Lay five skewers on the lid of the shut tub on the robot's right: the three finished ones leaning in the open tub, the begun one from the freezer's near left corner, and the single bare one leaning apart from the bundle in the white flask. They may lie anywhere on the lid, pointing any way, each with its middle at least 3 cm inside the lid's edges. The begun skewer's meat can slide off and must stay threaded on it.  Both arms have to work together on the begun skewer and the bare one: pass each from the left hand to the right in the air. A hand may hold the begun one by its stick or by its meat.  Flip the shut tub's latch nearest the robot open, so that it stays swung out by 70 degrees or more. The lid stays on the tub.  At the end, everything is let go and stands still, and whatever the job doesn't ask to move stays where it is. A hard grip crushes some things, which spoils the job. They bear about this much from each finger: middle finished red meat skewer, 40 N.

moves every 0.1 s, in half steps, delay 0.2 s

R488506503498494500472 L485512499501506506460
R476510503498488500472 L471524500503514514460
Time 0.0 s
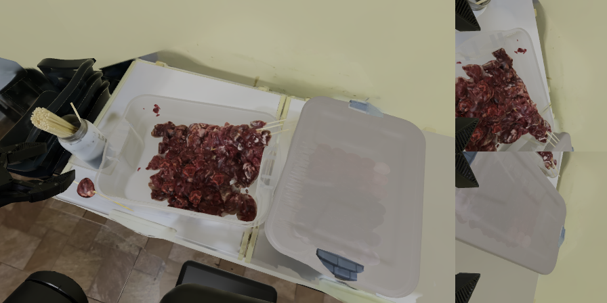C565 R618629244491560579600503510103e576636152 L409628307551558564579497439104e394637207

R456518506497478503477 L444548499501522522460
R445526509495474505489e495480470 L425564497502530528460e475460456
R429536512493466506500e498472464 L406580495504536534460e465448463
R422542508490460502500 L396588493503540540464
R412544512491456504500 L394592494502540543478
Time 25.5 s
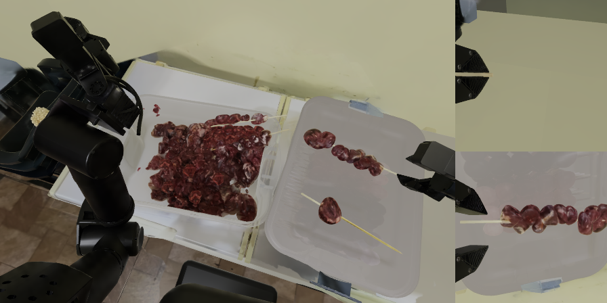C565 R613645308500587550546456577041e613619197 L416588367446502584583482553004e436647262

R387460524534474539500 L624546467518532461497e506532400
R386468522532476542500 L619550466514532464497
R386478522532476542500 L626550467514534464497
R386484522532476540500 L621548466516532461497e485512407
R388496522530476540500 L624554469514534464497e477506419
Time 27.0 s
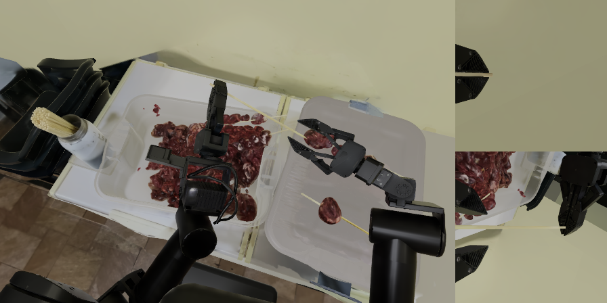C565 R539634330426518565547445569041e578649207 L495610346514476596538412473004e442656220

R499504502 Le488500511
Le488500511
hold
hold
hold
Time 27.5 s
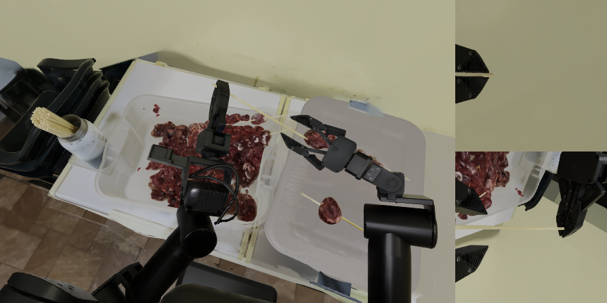C565 R536634332426517565547445569041e579648209 L496610346514476596539412472004e439657224

hold
hold
hold
hold
R498502499500498500460
R495504495500498500460
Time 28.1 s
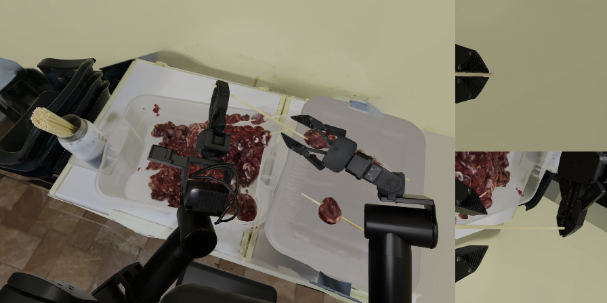C565 R537635332426518565547445569041e579648209 L496610346514476596538412472004e439657224

R495504495500500500469
R497504497500500500489
hold
hold
hold
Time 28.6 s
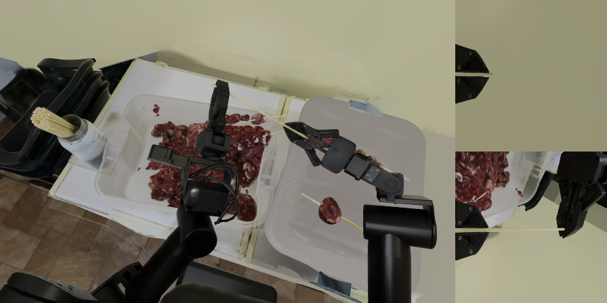C565 R536635332426517565547445569004e579648208 L496610346514476596538412472004e438657224

L500500498500500502540
L500500498500500502540
L498502490500500500540e470498519
R501500498 L495504481500500500540e460498522
R510504483497502497497e522494480 L498504466502502501540
R521504468495502495497e527494465 L495508454500502502532
R541512437489504490497 L483520463491508506518e429488494
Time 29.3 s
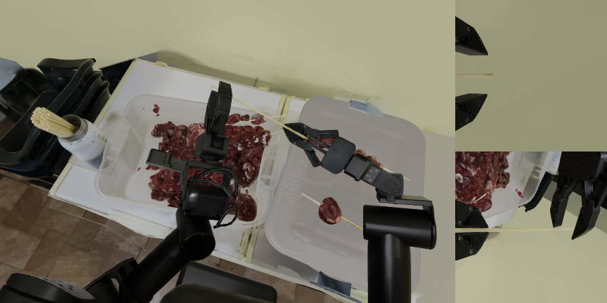C565 R536635331426518565547445569004e580648207 L495611344514476596539412473059e432656226

R555516417485508489497 L472526476481514508508e395478508
R567518398480510486497 L465512508479520515500
R572520387477510483497 L465508535473524517500
R575520382479510482497 L458496547475524518500
R575522382479510482497 L458490549479524517500
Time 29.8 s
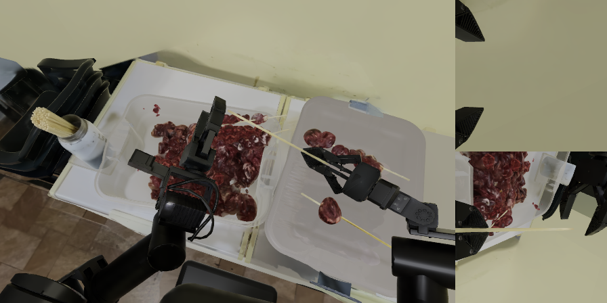C565 R547638315431530565546449573004e586646192 L492617339525490596541411481084e416653226

R577526381477512483497 L456492551480522519500e412430562
R578524383477512483497 L457494553478522520500e424426561
R576522384477510483497 L455492556477522518500
R576522384478512485497 L454496558478520520500
R578528385480512484497 L452494558478520520500
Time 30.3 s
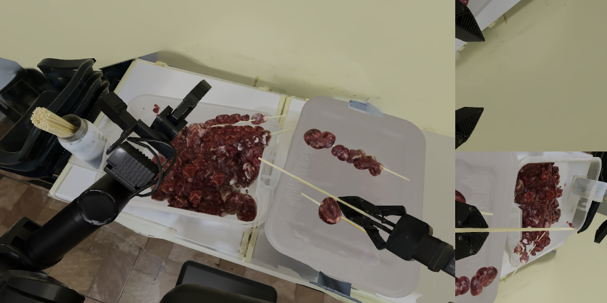C565 R568644283444555562545458578004e588636163 L483621351548524584551414495084e391634244

R579534387480512484497 L454494560477520518500
R572556413483510490497 L454490558481518515500
R564574438488506494497 L461490552483516514500
R545574465493504497497 L471492544486512511500
R529562483 L476488538490510509500
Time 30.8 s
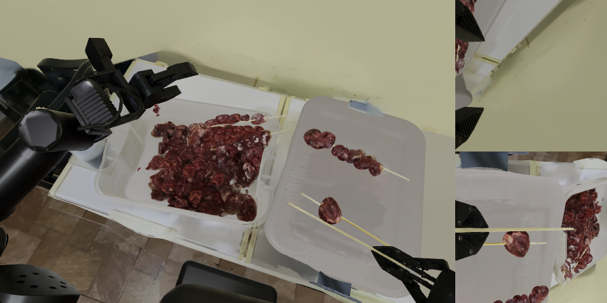C565 R586654257457571556546464581004e580629146 L474624363559550564563422503084e381614259

R509544496 L486490526493508506500
R502534500 L488488521495504503500
R500518500 L498492509
R500506500 L501492506
L502496500
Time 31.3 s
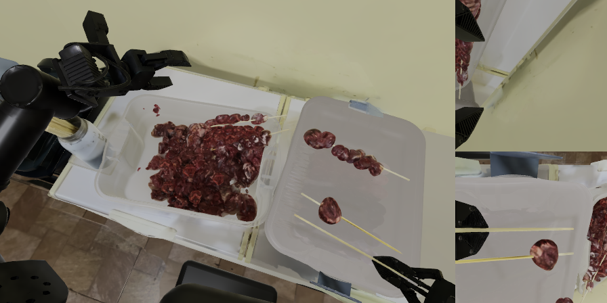C565 R591666254458572555547465581004e577629144 L469624369559559554568427505084e383608268

hold
hold
hold
R500500502500500502540
R500500502500500502540
R501480498500500500540
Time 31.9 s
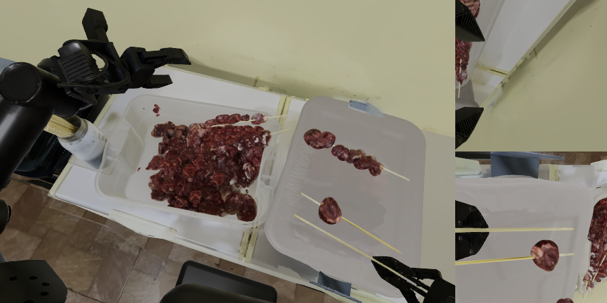C565 R591666254458572555547466581007e577629144 L469624369560559554568427505084e384608269

R504464491500500500523
R507432494501500498511
R507412496503500497500
R487416534514496489500
R467430571522496480500e526496513
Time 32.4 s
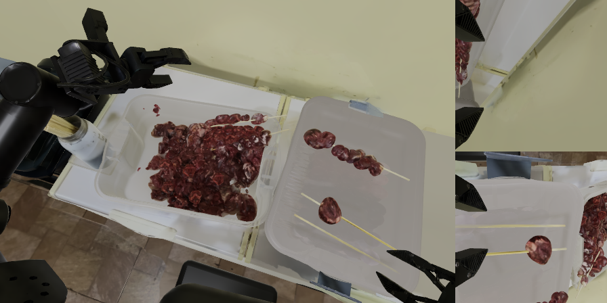C565 R592657252457572555548466581050e578629144 L469624369560559554568427505084e384608269

R443454598530494479500e525504519
R431478609531492476500
R423486612532490478500
R420484613532490478500
R421490613528490477500
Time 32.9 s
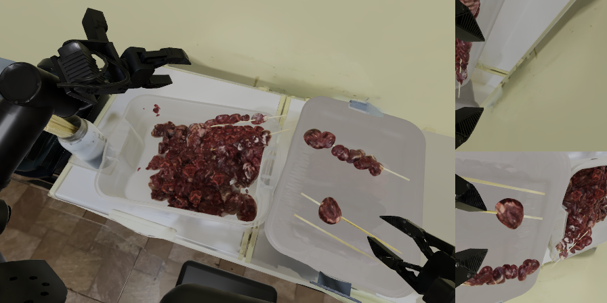C565 R583645274469564570538440571051e584630150 L469624369560559554568427505084e384608269

R417494612523486476500
R420502613514484474500
R422510615508484472500
R424518614501482469500
R425526612492480467500
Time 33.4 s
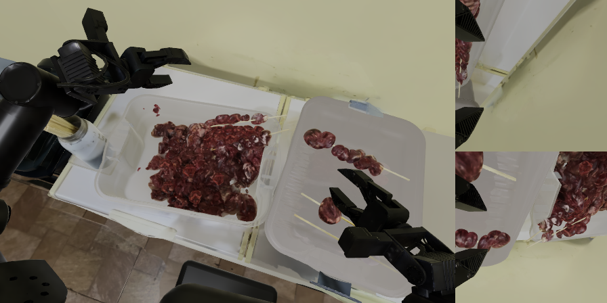C565 R566645303477556580516421559051e595633171 L469624369560559554568427505084e384608269

R430532613486480464500
R430534615479480464500
R441532598478482466500
R452526585479486470500
R468520559485490479500
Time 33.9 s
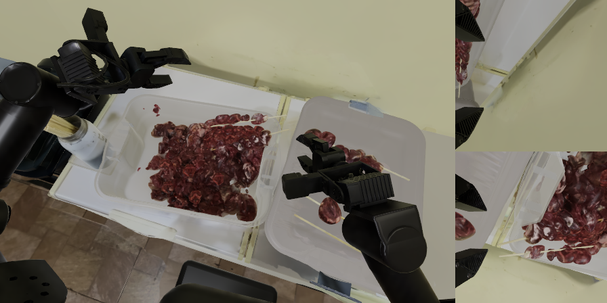C565 R550656329485572568481431570051e596636211 L469624369560559554568427505084e384608269

R477510540491492486500
R492506520494498493500
R496500509
hold
hold
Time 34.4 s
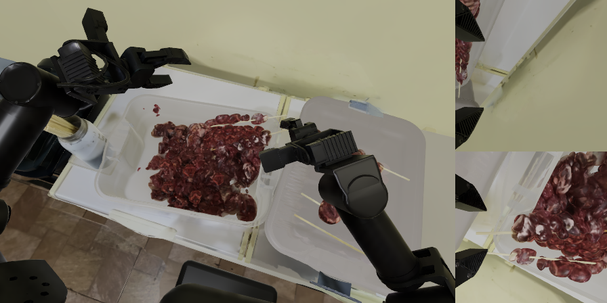C565 R543660341492580559468442575051e589633231 L469624369560559554568427505084e384608269

hold
R498512509500498500473
R496522517500496500473
R496532526500498500480
R497538530500498500493
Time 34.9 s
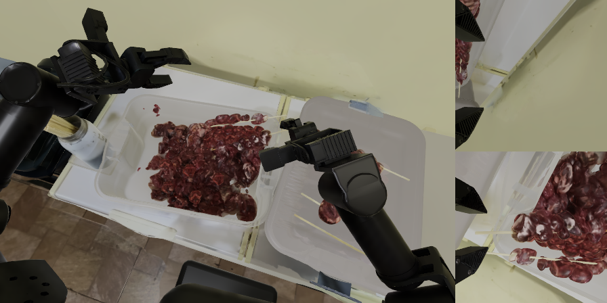C565 R543661341492580559467442575045e589633231 L469624369560559554568427505084e384608269

R495536524
R496530519
R497514513
R499504504
hold
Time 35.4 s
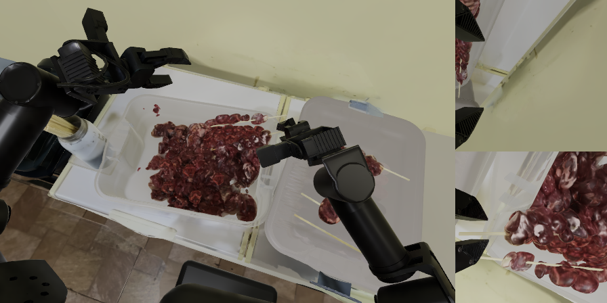C565 R542670348491581558466442574025e586633234 L469624369560559554568427505084e384608269

hold
hold
R499498502500500500475
R499496502500500500475
R499496502500500500484
hold
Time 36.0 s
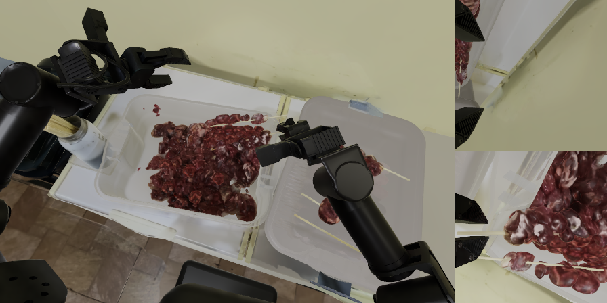C565 R542670348491581559466442574011e585633234 L469624369560559554568427505084e384608269

R504486499498500509500
R508472500498500517500
R523448503500504527497
R525432500500506535497
R544412494497512542497
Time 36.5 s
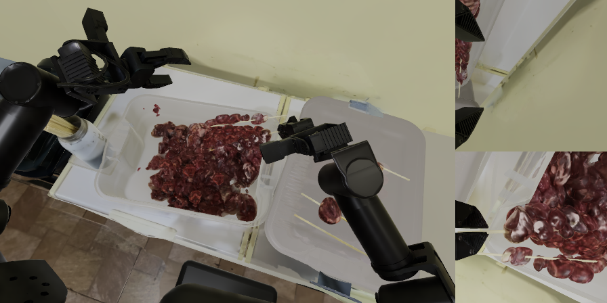C565 R542667348483581557471441575004e586632234 L469624369560559554568427505084e384608269

R558400486494516545497
R581416461492524537498
R591440434492528527498
R592474411489528515498
R590492403489526507498
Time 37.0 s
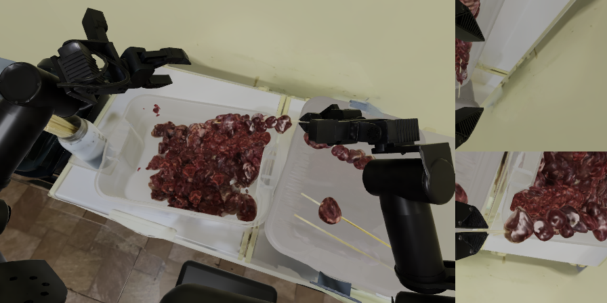C565 R554647341464574556503441580003e592632227 L469624369560559554568427505084e384608269

R588500400489524505498
R588502400488524503498
R589504399488526503498
R587504398488526503498e536478399
R589504397488526503498e534470398
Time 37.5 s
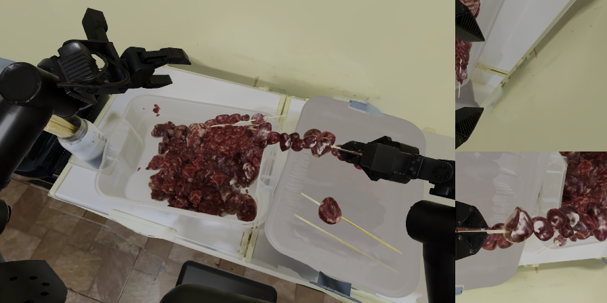C565 R577645317472578556526450583003e600634206 L469624369560559554568427505084e384608269

R591504399488526501498
R589514399488524501498
R590524401488522503498
R577550425490516502498e491484416
R562570451494512501498e488488431
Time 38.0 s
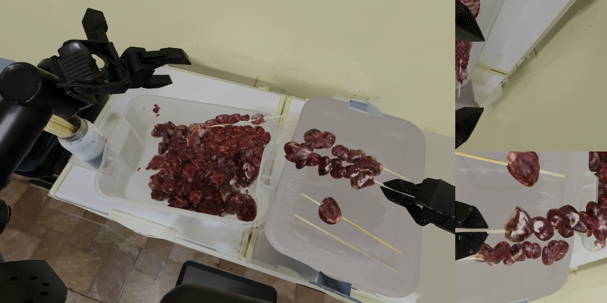C565 R599646292482583553545459580003e604630183 L469624369560559554568427505084e384608269

R544570467494506499498
R525558482
R511542493
R505532497
R500516500
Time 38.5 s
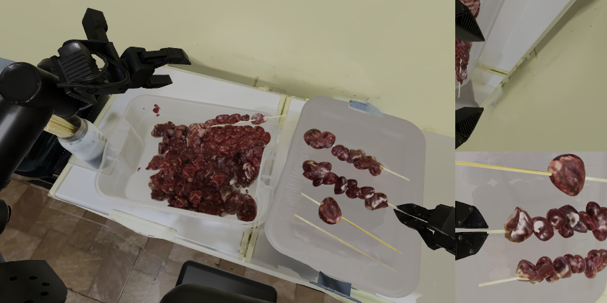C565 R611660283485585551550462578003e601630171 L469624369560559554568427505084e384608269

R500508498
R500506498
R500504498
R498504499
R498504499
R500504498
R500504498
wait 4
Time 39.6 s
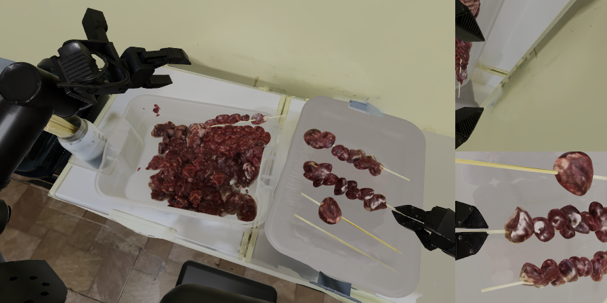C565 R611663283485585551550462578003e600630170 L469624369560559554568427505084e384608269

R498500499500500500540
R498500499500500500540
R502476500502500500535
R503456497502500500516
R503424497503500497506
R501402498
R473408527513494487500
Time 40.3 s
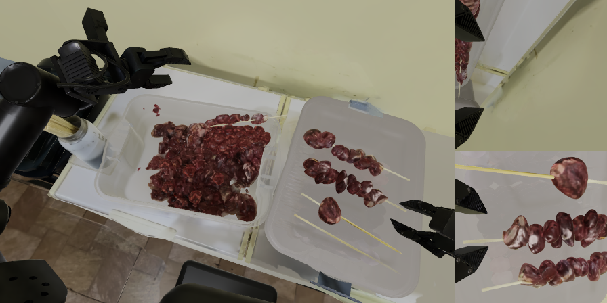C565 R610659282484585550551464578043e601629170 L469624369560559554568427505084e384608269

R445426556522490479500e529476518
R412460574525486476500e526478523
R400484583526484471500
R388496585526480471500
R387494586526480471500
